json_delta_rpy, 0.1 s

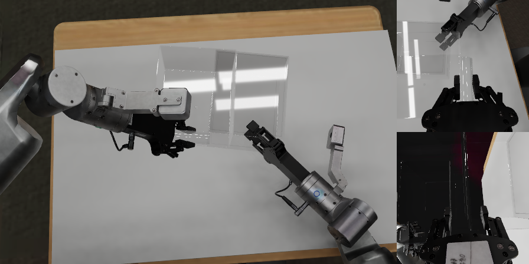R 407 -97 111, 77 64 -1, -1 0 -100, 45. L 373 39 229, -10 -73 -68, -99 13 0, 19. Camera 119 36 1059, 30 -2 -95, -7 -100 0

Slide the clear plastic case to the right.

{"right": {"grip": 0.00}, "left": {"grip": 0.00}}
